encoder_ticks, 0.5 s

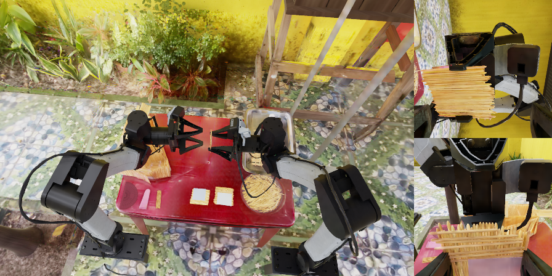R joints 28 100 49 43 -61 -6, 305 16 219, 1 100 -7, 100 -1 -1, 55. L joints -15 94 40 56 72 -91, 307 63 236, 6 -100 1, -2 1 100, 80. Camera -94 17 919, 50 2 -86, 8 -100 2
2363,3189,2610,2534,1348,1974,55,1882,3123,2508,2683,2864,1013,80

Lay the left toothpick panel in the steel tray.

2252,3152,2880,1667,1467,1379,50,2045,2918,2423,2562,2915,996,80
